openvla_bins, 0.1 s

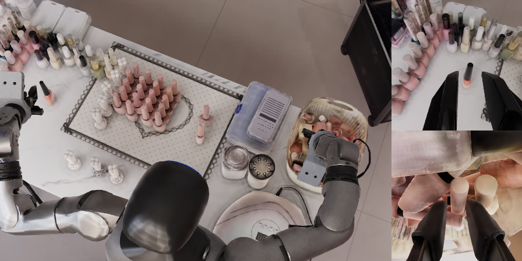R 283 32 1328, 6 0 100, -93 -37 6, 18. L -375 -94 1278, 5 -56 83, 100 5 -2, 22. Camera 1320, 0 -37 -93

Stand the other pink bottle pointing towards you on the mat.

127 129 129 128 127 124 55 128 128 128 128 128 128 71
